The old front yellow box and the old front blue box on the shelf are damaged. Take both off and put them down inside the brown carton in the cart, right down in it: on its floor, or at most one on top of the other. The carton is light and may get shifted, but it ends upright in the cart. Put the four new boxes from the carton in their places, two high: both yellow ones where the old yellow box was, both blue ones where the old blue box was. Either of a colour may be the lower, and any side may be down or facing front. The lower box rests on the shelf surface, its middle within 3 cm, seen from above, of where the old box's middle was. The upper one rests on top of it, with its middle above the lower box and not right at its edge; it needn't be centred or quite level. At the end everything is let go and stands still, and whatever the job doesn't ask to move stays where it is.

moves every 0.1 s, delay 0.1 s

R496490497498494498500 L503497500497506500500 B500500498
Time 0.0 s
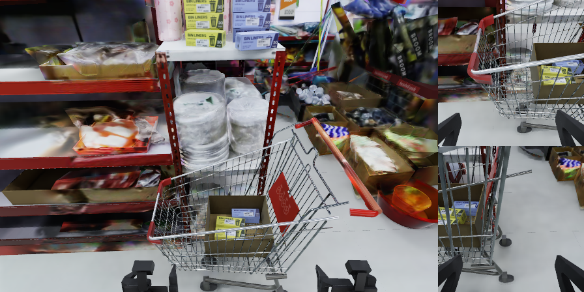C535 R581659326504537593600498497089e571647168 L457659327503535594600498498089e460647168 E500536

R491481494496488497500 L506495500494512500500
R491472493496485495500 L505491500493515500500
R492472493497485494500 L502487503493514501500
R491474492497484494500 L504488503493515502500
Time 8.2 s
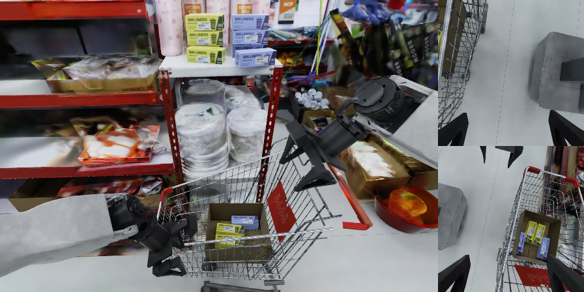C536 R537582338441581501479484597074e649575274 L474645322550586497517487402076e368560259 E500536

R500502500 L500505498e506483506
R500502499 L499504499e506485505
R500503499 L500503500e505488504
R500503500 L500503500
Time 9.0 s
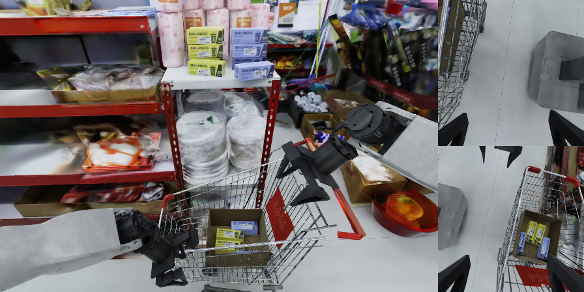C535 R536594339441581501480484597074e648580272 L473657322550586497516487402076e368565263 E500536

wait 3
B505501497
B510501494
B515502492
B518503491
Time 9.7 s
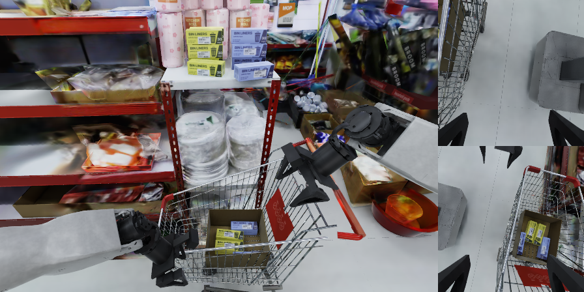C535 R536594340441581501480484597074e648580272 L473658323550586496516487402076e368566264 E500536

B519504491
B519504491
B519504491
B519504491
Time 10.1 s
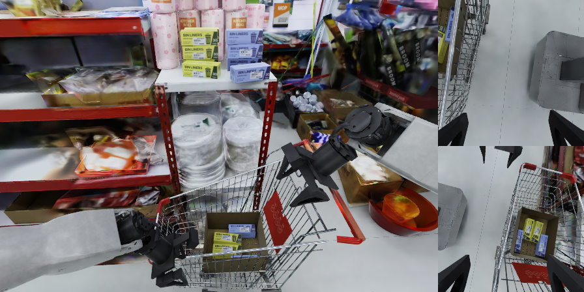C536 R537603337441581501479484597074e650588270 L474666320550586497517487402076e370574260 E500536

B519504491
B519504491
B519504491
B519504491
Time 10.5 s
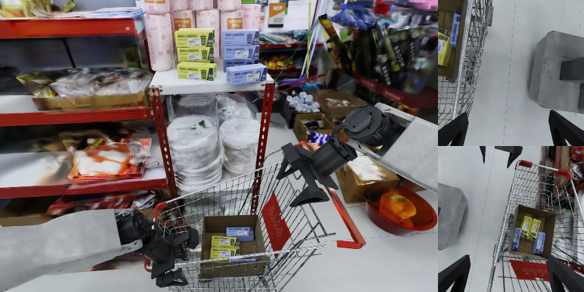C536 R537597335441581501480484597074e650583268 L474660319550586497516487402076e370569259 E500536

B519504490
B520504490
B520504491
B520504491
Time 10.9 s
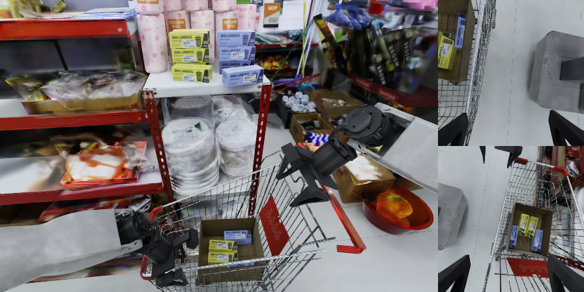C536 R537597343441581501480484597074e649583276 L473660326550586497517487402076e369569266 E500536

B519504491
B519504491
B519504491
B519504491
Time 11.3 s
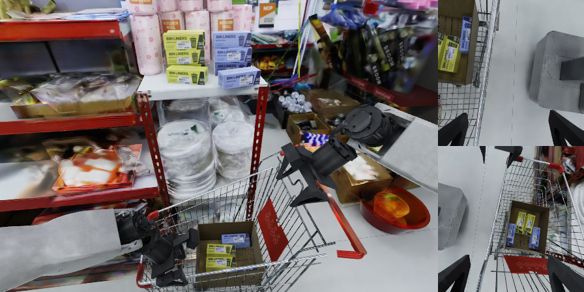C536 R542599339441581502480484597074e654585271 L479662323550586496516487402076e374571264 E500536

B519504491
B519504491
B519504491
B519504491
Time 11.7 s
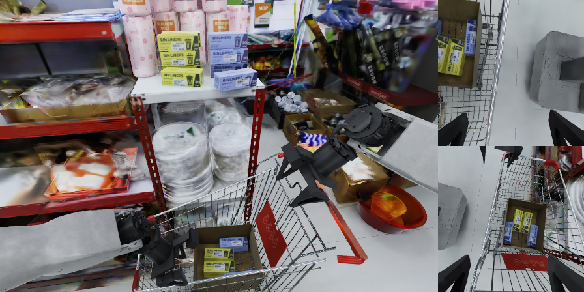C536 R539598341441581501480484597074e652584273 L476661324550586497516487402076e372570265 E500536

B519504491
B519504491
B519504491
B519504491
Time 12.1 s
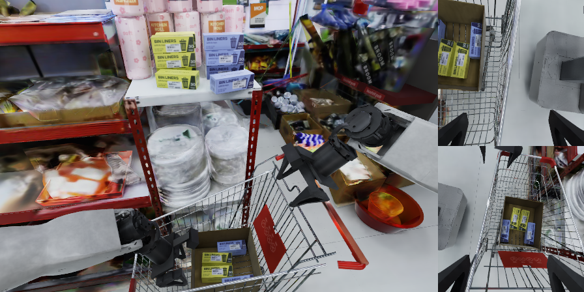C536 R539594340441581502480484597074e651580272 L476658324550586496516487402076e371566265 E500536

B519504491
B519504491
B519504491
B519504490
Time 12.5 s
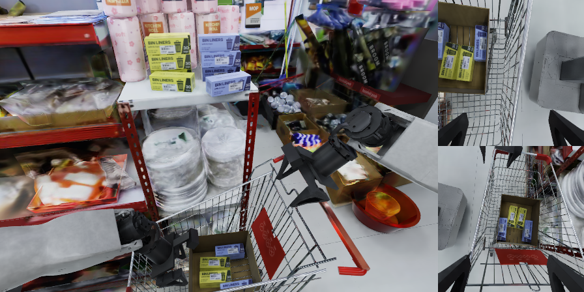C535 R540597341441581501479484596074e653583274 L477661324550586497517487402076e373569263 E500536

B519504490
B519504491
B519505491
B519505491
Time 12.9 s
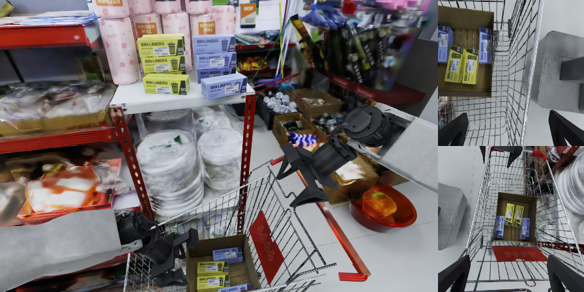C536 R541595342441581502480484597074e653581273 L478658325550586496516487402076e373567267 E500536

B519505491
B519504491
B519504491
B519504491
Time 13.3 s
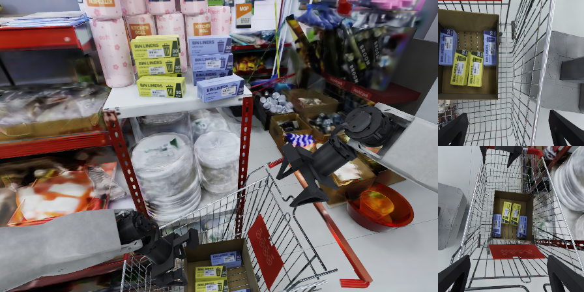C536 R539595337441581501480484597074e651580269 L476658320550586497516487402076e371566261 E500536

B519504491
B519504491
B519504491
B520503491
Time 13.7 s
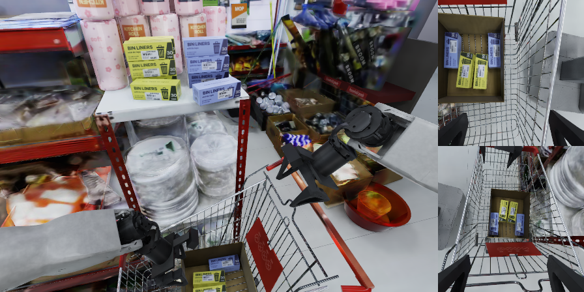C536 R538601343441581500478484596074e651587278 L475665325550586498518487403076e372573264 E500536

B520503491
B520503490
B519503491
B519503491
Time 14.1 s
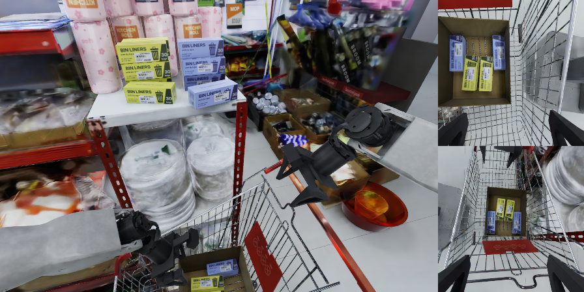C536 R537598341441581501480484597074e650584274 L474662324550586497516487402076e370570265 E500536

B519503491
B519502491
B520502491
B520502491
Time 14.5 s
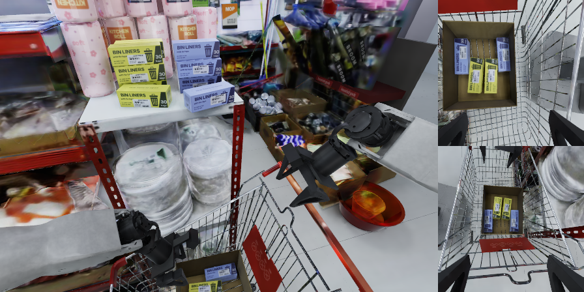C537 R538597340441581501480484597074e650583272 L474661324550586497516487402076e370569264 E500536

B520502491
B520502491
B519502491
B519502491
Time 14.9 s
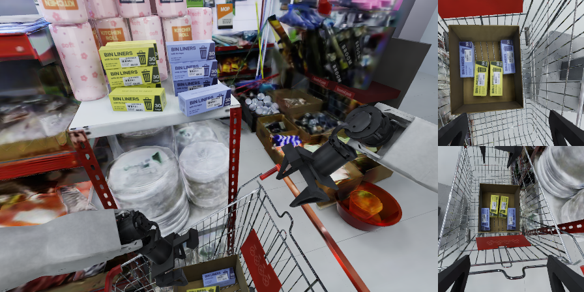C535 R543597340441581502480484597074e655583272 L479661324550586496516487402076e375569265 E500536

B519502490
B519502490
B519503491
B520503491
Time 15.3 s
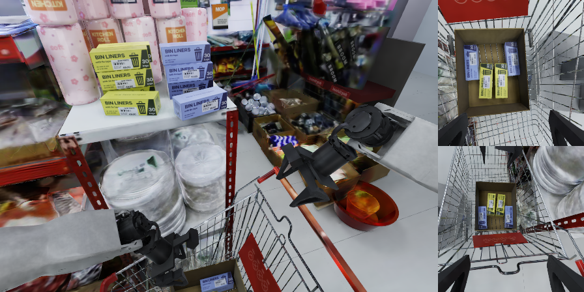C536 R540600338441581502481484597074e651586269 L476664322550586496515487402076e371572264 E500536

B520503491
B520502491
B520502491
B519502491
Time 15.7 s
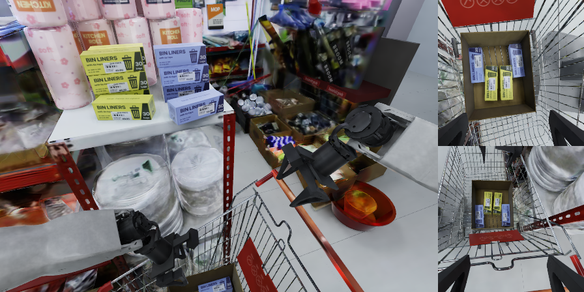C536 R537599336441581501480484597074e650585268 L474662319550586497516487402076e369571260 E500536

B519502491
B519502491
B519502491
B520502491
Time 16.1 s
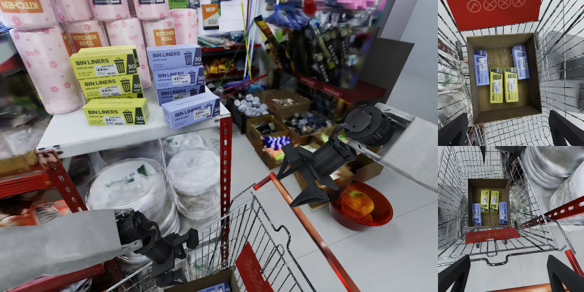C536 R538598341441581502480484597074e650583273 L474661325550586496516487402076e370569266 E500536

B520502490
B520503490
B520503491
B519503491
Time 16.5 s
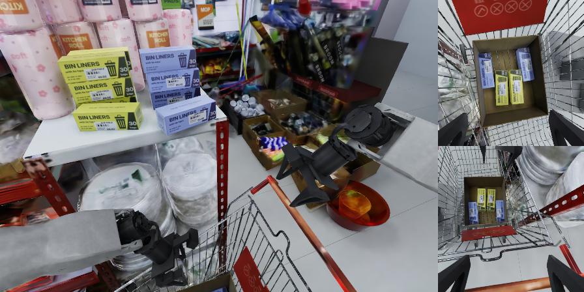C536 R540601337441581502481484597074e651586268 L476664321550586496515487402076e371572263 E500536

B519502491
B519502491
B520502491
B520502491
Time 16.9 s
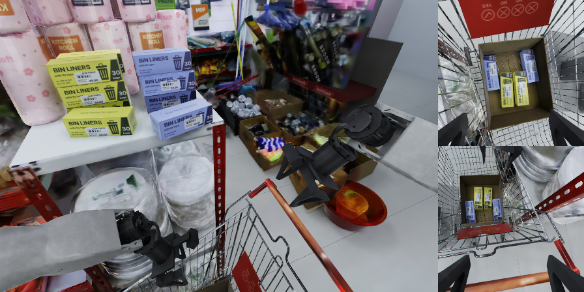C536 R538597341441581501480484597074e650582273 L474660324550586497516487402076e370568265 E500536

B520502491
B520502491
B515502494
B510501496
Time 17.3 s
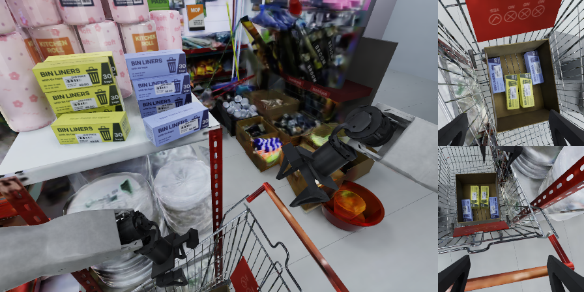C536 R539599340441581501480484597074e651585272 L476663323550586497516487402076e371571263 E500536

B505500498
hold
hold
hold
E607586
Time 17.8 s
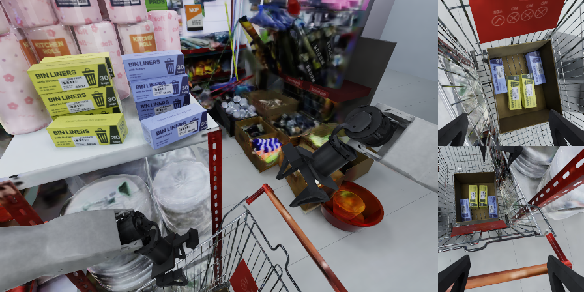C536 R539599339441581501480484597074e651585272 L475663322550586497516487402076e371571263 E503538

E606586
E572544
E519503
hold
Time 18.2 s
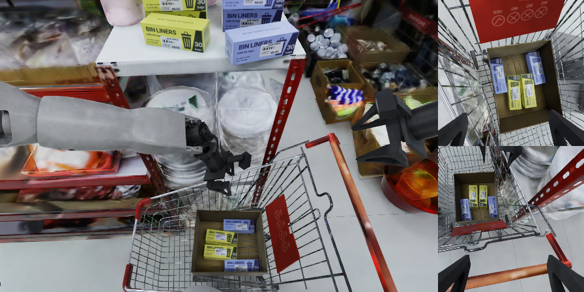C553 R570594326446581523516484597074e650579223 L505657334545586479480487403076e386565316 E521553

hold
R493486503 L498508497500500500496
R486473505 L496518494501499500495
R482465507 L494525492502499501500
R484469507 L495519491e496520490
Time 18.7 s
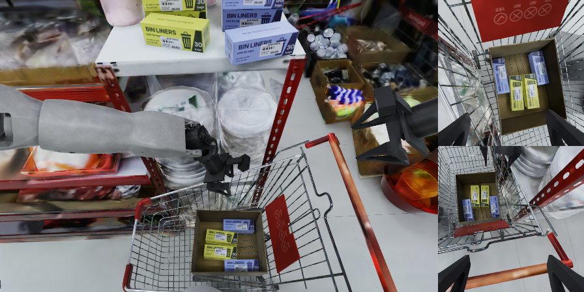C553 R568590327446582522517486597074e650578225 L504661334546587481481489403072e386567316 E521553

R485470506 L495518492e495522489
R484468506501499500500 L494522491500499501500e495522488
R481464507 L489530488500498502500
R487471507 L489525486
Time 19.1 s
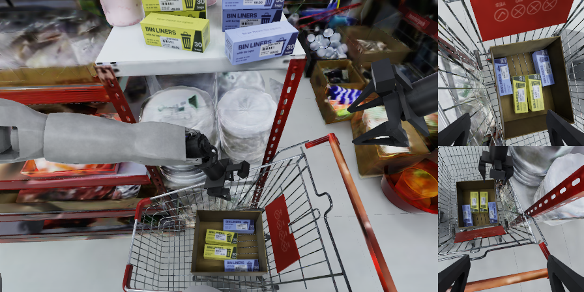C553 R562580329446581522516484597074e648575233 L504667332546587484480492402072e385574313 E521553

R485470506 L493520489500499501500
R484468506501500499500 L495520494502499501500e496520487
R482464508e494474524 L495522494502499501500e496523485
R486470506e497476517 L493522490e495523484
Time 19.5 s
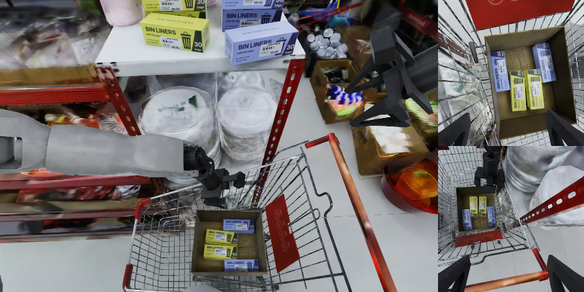C553 R557569331447582522516484597074e646570241 L502674331546588487482494402072e384578310 E521553

R486468506 L489529484500499502500e496521485
R484468507 L489532483
R480466509 L491529486500499502500
R484475506500498500500 L496517493
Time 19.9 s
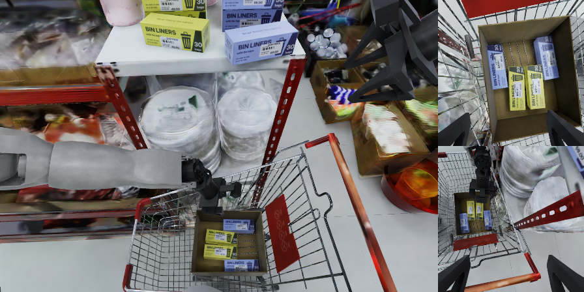C553 R551558334447582524517482597074e644562248 L499685326544589488484495401072e383585306 E521553

R481474506e493472517 L498515494501500500500e500513491
R479474509501499499500e491469518 L497519494502499500500e499516488
R477469513 L494527490502499501500
R483469510 L491526482
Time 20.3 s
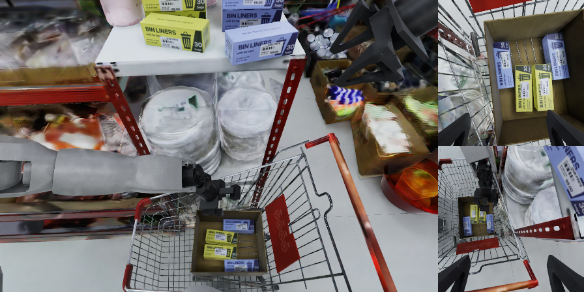C553 R544551337447582522515484598074e641555255 L498690328544589493485500401072e383589304 E521553

R477477509 L495521486499500501500
R474480512e485476520 L498519495502499500500
R471480516e483469521 L497523496
R480483510 L497516493e501511492
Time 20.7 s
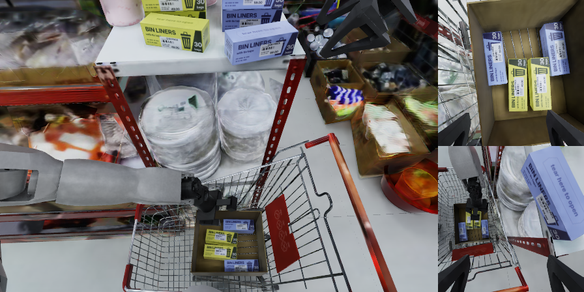C553 R536543342447582523515482597074e635547263 L496699324543590494486501401072e384593301 E521553

R476480509502499499500 L496519490500500501500e501512491
R472486513 L496523491
R469487520 L496527491501499501500
R477488512 L498518493
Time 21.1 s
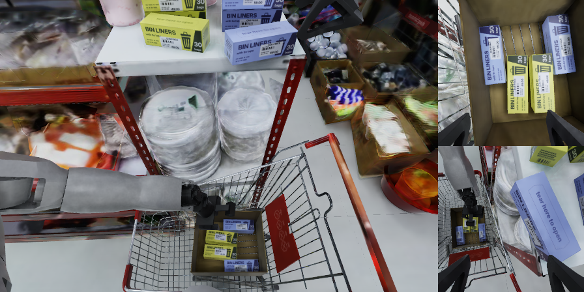C553 R527538347448582524515481597074e629538269 L495707322543590496486502401072e385598299 E521553

R474491510501498500495 L498518493
R471495514501499500495 L499521496
R468496520e475484519 L498526497
R478498512e484482510 L498518494
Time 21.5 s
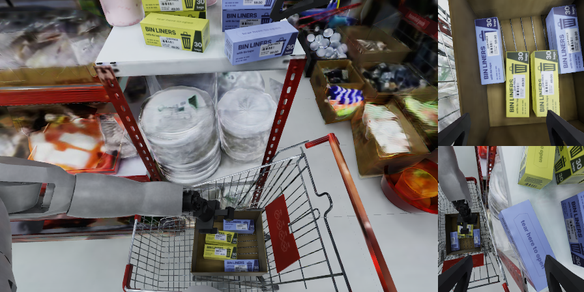C553 R517535353448582525514479597069e622533276 L494715322543590497487503401072e387601298 E521553

R475498509 L499518494500500501500e505512493
R471492514501498500500 L500521498e508514493
R468494521 L500528496
R478497513e482483509 L500518495
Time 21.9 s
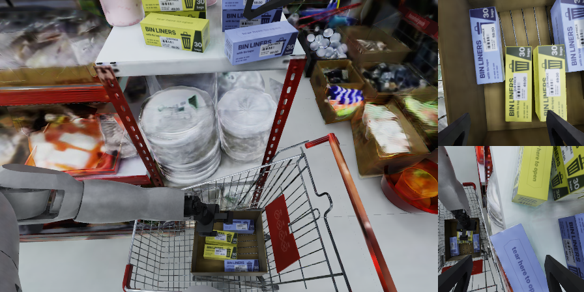C553 R507536359448582524514480597069e614529281 L493723322542591498487504401072e390606297 E521553

R474500509501499499500e480481509 L501517496
R471496513 L501521499
R471493520 L500525499
R478497513 L500518495
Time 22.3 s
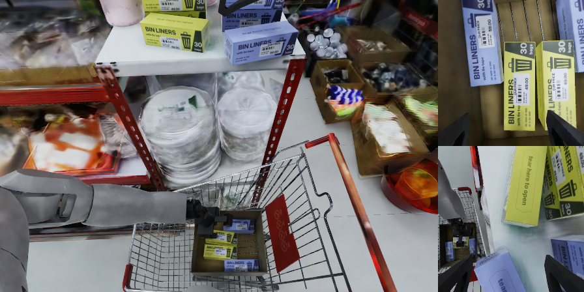C553 R498537365449582525514480597069e606525286 L493731322542591498487504401072e393610296 E521553

R478498507e481483506 L500514495
R482499508500499499500e483480504 L500513498
R486494511 L500513499
R486492508 L501511497
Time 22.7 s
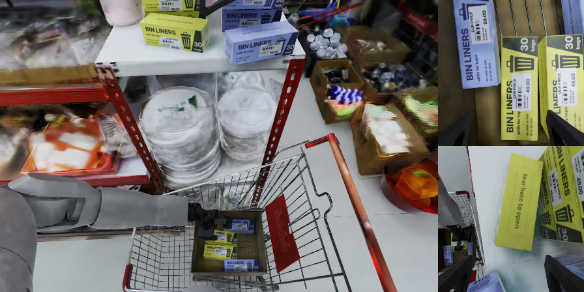C553 R489538369449583524513480597069e598521289 L493737322542591498487503401072e396613296 E521553

R488496506 L501508496
R491497505e492484499 L500507497e502506494
R492497504e493480497 L500506497e502506494
R492495503 L499507495
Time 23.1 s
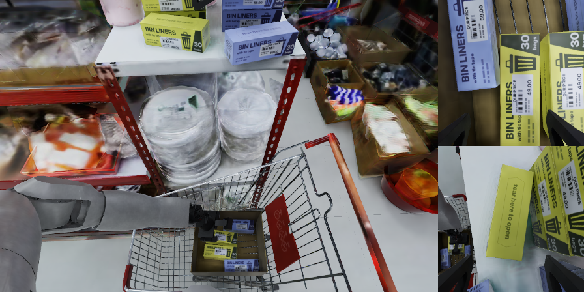C553 R487538372449583524513480597069e594518290 L493740322542591498487504401072e398615295 E521553

R491492503 L500505496
R492496503 L501505498
R494497502e495488498 L500503498
R497497500e498488497 L500501497
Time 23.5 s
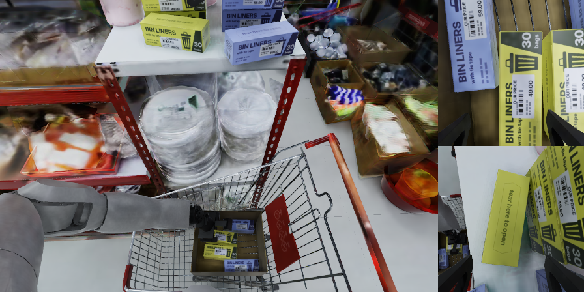C553 R484537373449583525513479597069e592515290 L493742322542591498487504401072e399617294 E521553

R500495500 L500500496
R499493500 L500499497
R499495500 L500499497
R499496500 L500499498
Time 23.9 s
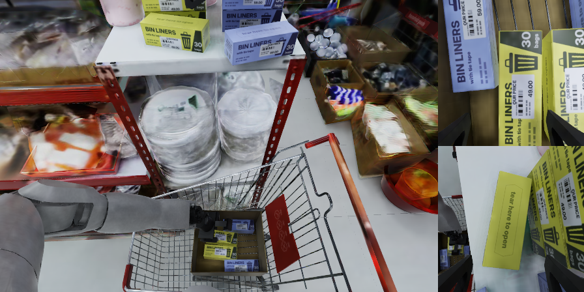C553 R484538373450583524513480597069e591513289 L493742322542591498487503401072e399617294 E521553

R499497500
R499497500
hold
hold
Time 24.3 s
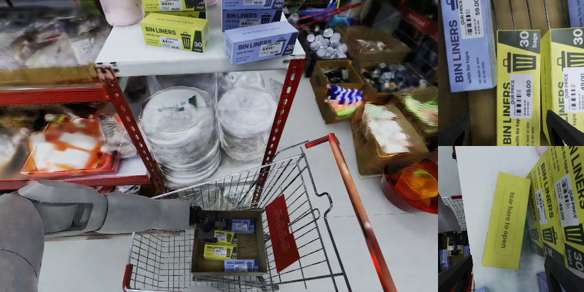C553 R484537373449583524513479597069e591513289 L493743321542591498487503401072e399617294 E521553

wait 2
R495506502 L500502498
R490513503 L501504496501500500500
R485519503499499500500 L501506496
R484522503e488502506 L501506497
R489522503e492501504 L499507499
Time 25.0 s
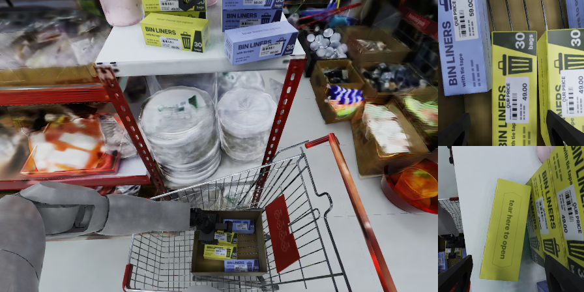C553 R480540374449582525512479597069e589514291 L494744320542591498487503401072e400618293 E521553

R495520501 L500506501
R498517500 L500506501
R498517498 L500506500
R501511499 L500504499
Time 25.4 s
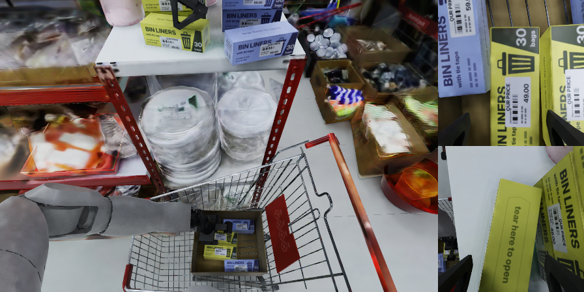C553 R476548375450583524512479597069e586516292 L494747320542591498487504401072e401619293 E521553

R501511499 L499503499
R501510500 L500503499
R501510500e501498499 L500503500
R501511499e501498499 L500503500
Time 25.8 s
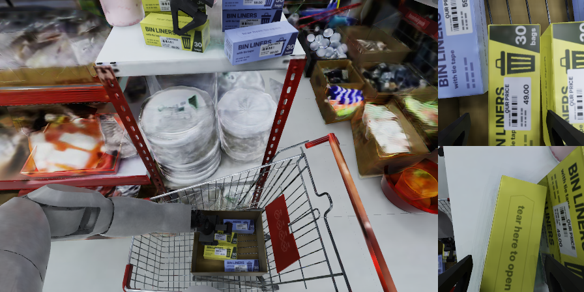C553 R476551375449583524512479597069e587518293 L494748320542591498487503401072e402620293 E521553

R502509499
R501508499
R501507499
R500504499499500500460
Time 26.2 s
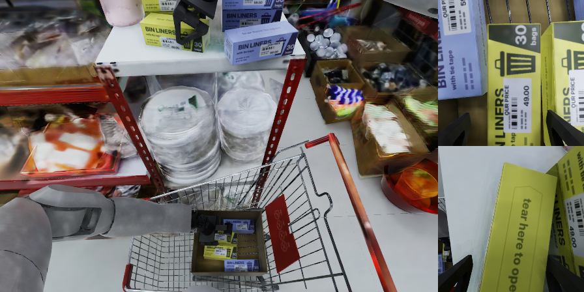C553 R476555375450583524512479597069e587519293 L494749320542591498487503401072e402620293 E521553

R500502499499500500460
R501502499499500500473
R501501499499500500476
R501501499499500500476
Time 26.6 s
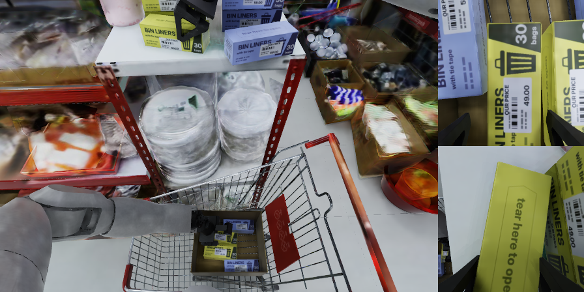C553 R476555375450583524512479597052e587519293 L494749320542591498487504401072e402620293 E521553

R500502498499500500476
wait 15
L500495499
L500491499
L501491499
L500492500
L499497501
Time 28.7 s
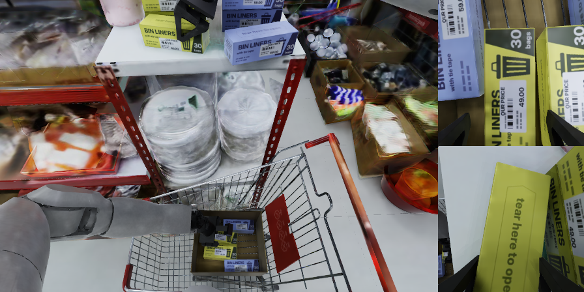C553 R476555375449583524512479597052e587519293 L494748319542591498487504401072e402620293 E521553

L500501502
L500504502
L500505502
L501503500
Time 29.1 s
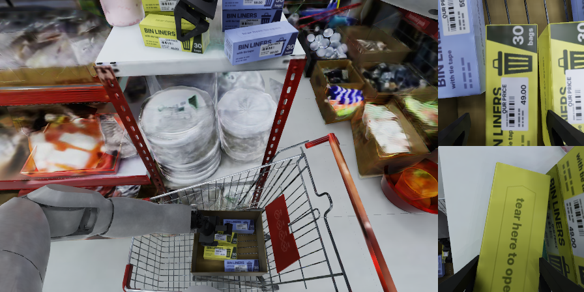C553 R476555375449583524512479597052e587519293 L494748319542591498487504401072e402620293 E521553

hold
hold
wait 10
R501496501 L499505500
R500493501 L499512500
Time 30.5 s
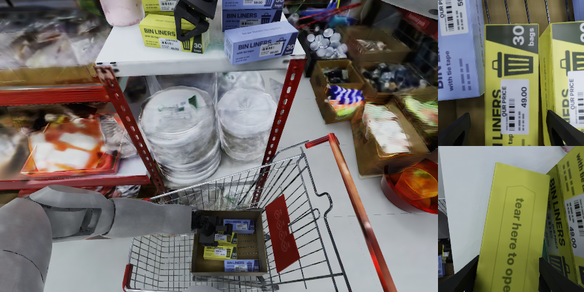C553 R476555375449583524512479597052e587519293 L494749320542591498487504401072e403621292 E521553

R500488500 L499513499
R500484499 L501511497
R499478498 L502505498499500500460
R497472497 L501502498499500500460
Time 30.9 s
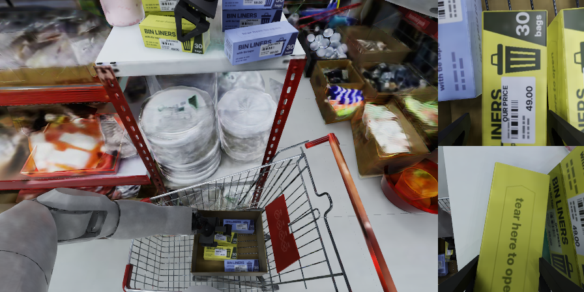C553 R477555374450584522512481598052e587518292 L493754320542591498487504401064e405623292 E521553

R497467494 L501499498500500500471
R499465491503500501490 L501498500500500500485
R502468487503500501490 L500498500500500500485
R504473483503500501490 L500499500500500500485
